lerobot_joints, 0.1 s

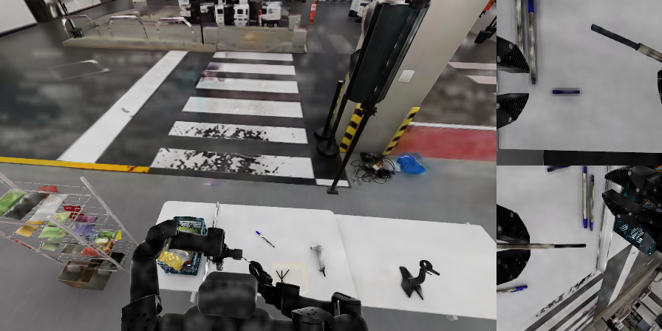R joints -31 -52 89 -111 -15 18 -36, 375 -70 108, 77 45 -44, 63 -50 59, 8. L joints -88 27 -118 -104 55 61 -16, 371 115 96, 0 0 -100, -100 3 0, 26. Camera -56 -59 1377, 70 3 -72, 5 -100 1
{"right_j1.pos": -31.4, "right_j2.pos": -52.2, "right_j3.pos": 89.2, "right_j4.pos": -111.4, "right_j5.pos": -14.6, "right_j6.pos": 18.1, "right_j7.pos": -36.2, "right_grip.pos": 8, "left_j1.pos": -88.2, "left_j2.pos": 26.6, "left_j3.pos": -117.7, "left_j4.pos": -103.7, "left_j5.pos": 54.7, "left_j6.pos": 61.1, "left_j7.pos": -15.9, "left_grip.pos": 27}

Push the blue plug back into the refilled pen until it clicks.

{"right_j1.pos": -28.7, "right_j2.pos": -52.5, "right_j3.pos": 86.1, "right_j4.pos": -109.4, "right_j5.pos": -21.6, "right_j6.pos": 10.5, "right_j7.pos": -36.4, "right_grip.pos": 0, "left_j1.pos": -84.8, "left_j2.pos": 24.7, "left_j3.pos": -117.3, "left_j4.pos": -101.5, "left_j5.pos": 54.8, "left_j6.pos": 61.0, "left_j7.pos": -13.8, "left_grip.pos": 27}
